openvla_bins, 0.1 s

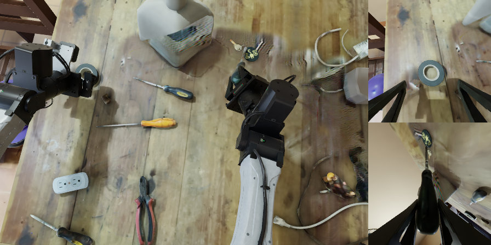R 141 -124 637, -17 -75 64, -52 62 58, 35. L -311 -139 706, 11 -39 91, 97 24 -2, 97. Camera 744, 4 -21 -98

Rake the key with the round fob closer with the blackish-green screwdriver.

128 131 127 127 128 128 0 128 128 128 128 128 128 253
